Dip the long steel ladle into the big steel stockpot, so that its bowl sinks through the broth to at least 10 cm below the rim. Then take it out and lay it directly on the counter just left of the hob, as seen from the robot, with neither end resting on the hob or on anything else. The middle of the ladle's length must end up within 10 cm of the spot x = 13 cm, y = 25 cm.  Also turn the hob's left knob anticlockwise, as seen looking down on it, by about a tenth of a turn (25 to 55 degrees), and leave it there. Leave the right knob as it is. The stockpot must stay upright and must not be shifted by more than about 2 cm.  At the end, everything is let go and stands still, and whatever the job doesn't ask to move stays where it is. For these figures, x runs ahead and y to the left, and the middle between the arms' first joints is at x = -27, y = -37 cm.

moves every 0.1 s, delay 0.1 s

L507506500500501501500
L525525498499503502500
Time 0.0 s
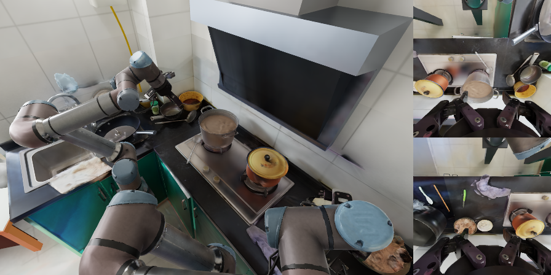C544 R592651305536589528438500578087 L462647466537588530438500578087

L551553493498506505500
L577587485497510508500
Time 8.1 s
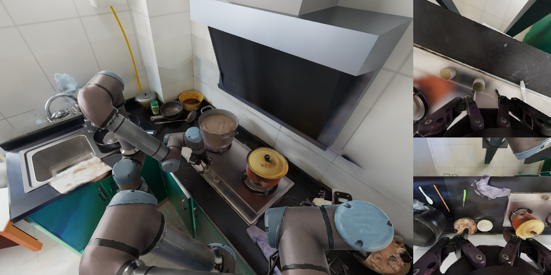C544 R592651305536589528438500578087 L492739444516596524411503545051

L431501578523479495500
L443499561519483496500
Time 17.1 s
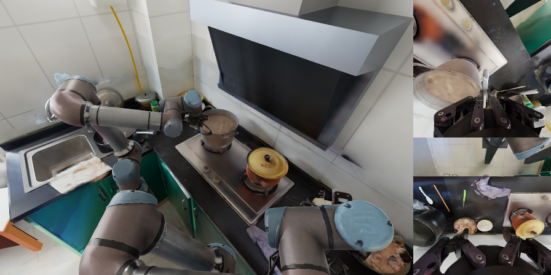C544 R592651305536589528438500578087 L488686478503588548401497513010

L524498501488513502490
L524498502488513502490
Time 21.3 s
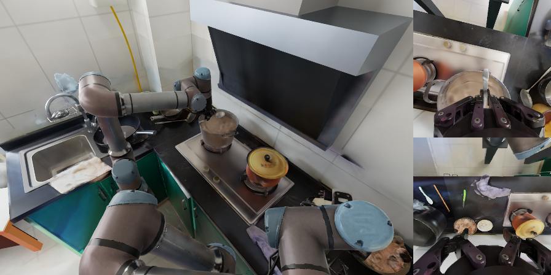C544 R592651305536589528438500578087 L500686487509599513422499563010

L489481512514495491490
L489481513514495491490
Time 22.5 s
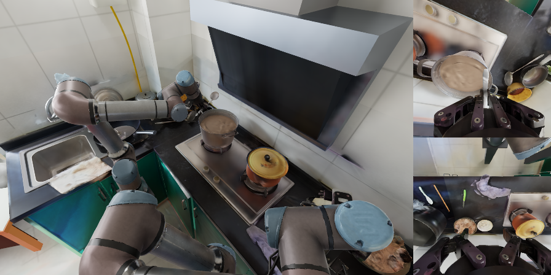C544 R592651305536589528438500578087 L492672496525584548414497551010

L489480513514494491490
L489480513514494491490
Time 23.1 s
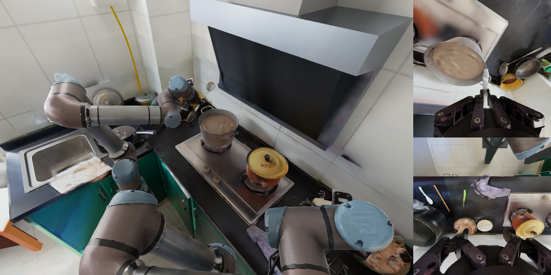C544 R592651305536589528438500578087 L489665501529571564410498544010

L492487508510495493490
L494491505506497495490
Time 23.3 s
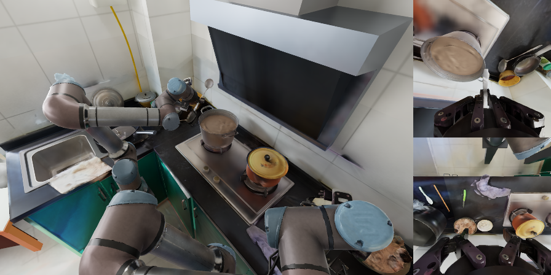C544 R592651305536589528438500578087 L488663502530566568409499541010

L496495503504498497490
L498498501
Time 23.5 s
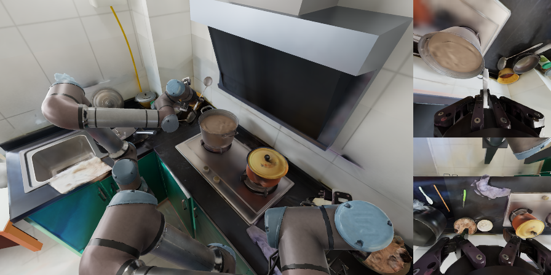C544 R592651305536589528438500578087 L487662503531564570409499540010

hold
hold
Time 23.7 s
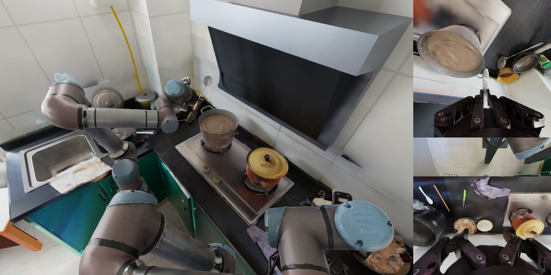C544 R592651305536589528438500578087 L487662503531564571408499540010

hold
hold
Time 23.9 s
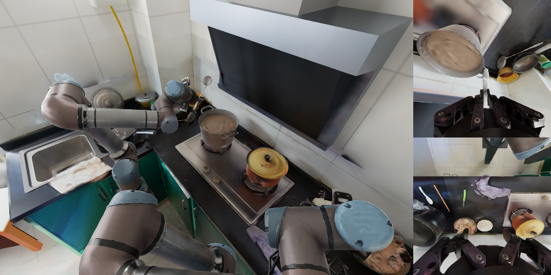C544 R592651305536589528438500578087 L487662503531563571408500540010

hold
hold
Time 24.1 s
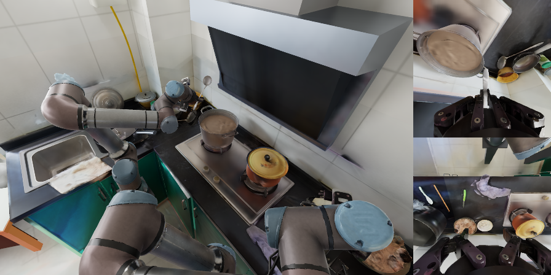C544 R592651305536589528438500578087 L487662503531563571408500540010

hold
L496512504498500501490
L486544513495499504490
L467589524490499508490
L441636531484498511490
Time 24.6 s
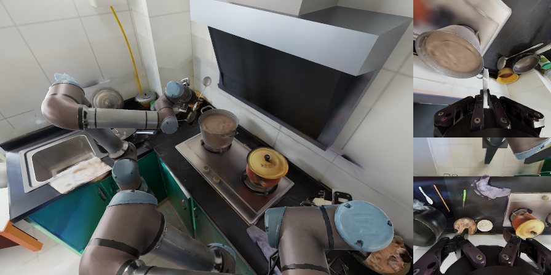C544 R592651305536589528438500578087 L484671506529566569408499539010

L446619526486498509490
L457590518489498507490
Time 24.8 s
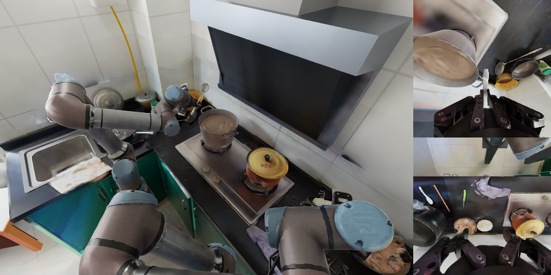C544 R592651305536589528438500578087 L477687509525572565408497539010

L439605513487498507490
L417625505483497507490
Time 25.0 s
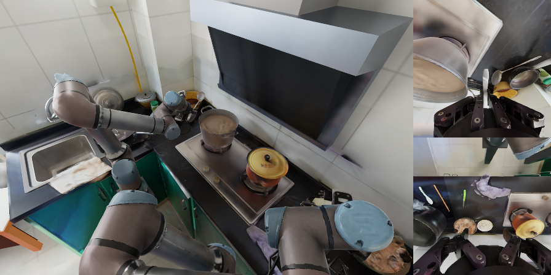C544 R592651305536589528438500578087 L473695511523574563408497538010

L427607503485498505490
L412616492483497505490
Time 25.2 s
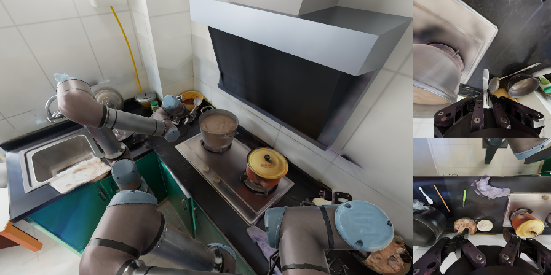C544 R592651305536589528438500578087 L463710512520579558407496537010

L434583491487498503490
L431580484487498502490
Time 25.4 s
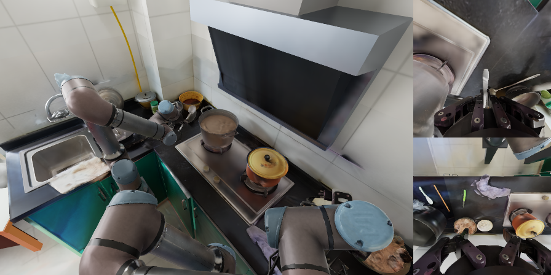C544 R592651305536589528438500578087 L454723511518583553407497537010

L443564483489498501490
L458546486492498501490
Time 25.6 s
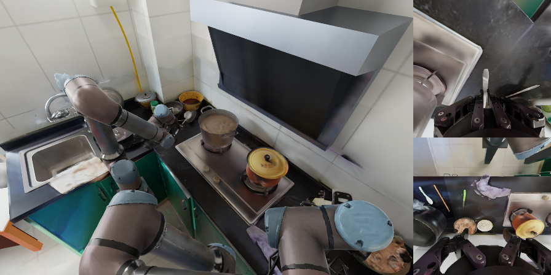C544 R592651305536589528438500578087 L446731509517586549407498536010

L472529490495499500490
L485516494
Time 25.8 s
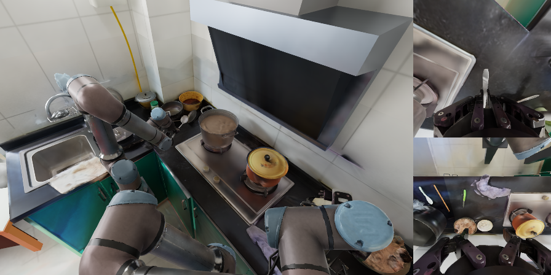C544 R592651305536589528438500578087 L442736507517587546406499535010

L492508497
L496504498
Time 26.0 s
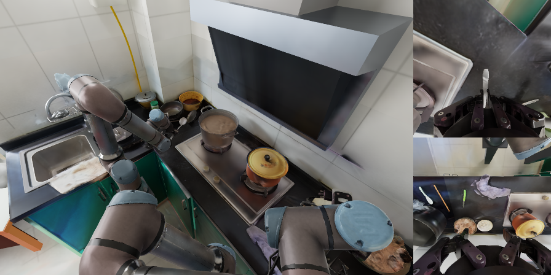C544 R592651305536589528438500578087 L440738507517588545406500535010

L498502499
hold
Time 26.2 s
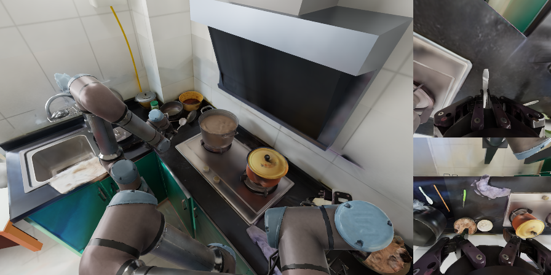C544 R592651305536589528438500578087 L440738507517588545406500535010

hold
hold
